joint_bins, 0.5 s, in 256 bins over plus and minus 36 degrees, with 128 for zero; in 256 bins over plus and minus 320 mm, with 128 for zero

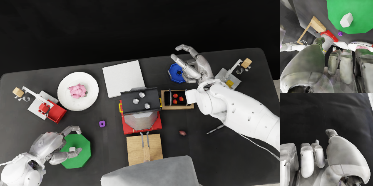R joints 70 -53 0 90 -1 -31 16, 583 -171 239, 59 80 3, -67 47 57, 48, tips -45 -67 200, -44 -125 200, -19 -77 100, 0 -79 94, 19 -84 81. L joints -13 -63 85 108 -104 9 16, 349 225 123, 1 -66 -75, 100 -1 3, 48, tips -47 71 199, -47 129 200, -17 76 101, 2 78 95, 21 81 85. Camera 181 25 1073, 32 -5 -95, -16 -99 0

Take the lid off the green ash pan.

128 128 128 128 128 128 128 126 128 128 128 128 128 128 128 128 128 128 128 128 128 128 128 103 126 157 135 97 145 127 126 128 128 128 128 128 128 128 128 128 128 128 128 128 128 128
